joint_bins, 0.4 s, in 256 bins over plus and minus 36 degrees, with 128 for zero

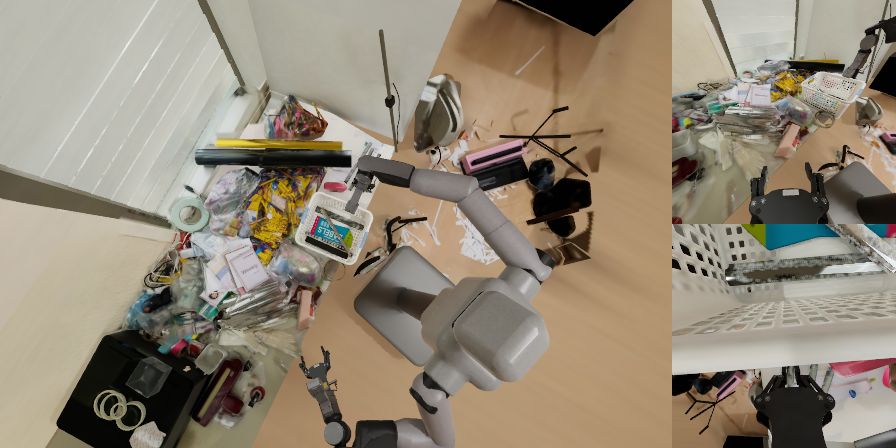R joints 81 14 -120 -37 25 4 64, 551 -171 11, 0 0 -100, 97 26 0, 14. L joints 45 17 -58 -119 -13 25 -70, 259 426 154, 74 -32 -59, -40 -92 -1, 70. Camera 395 158 1406, 10 -10 -99, -74 -68 0

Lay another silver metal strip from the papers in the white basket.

143 137 129 109 129 136 134 0 128 128 128 128 128 128 128 255
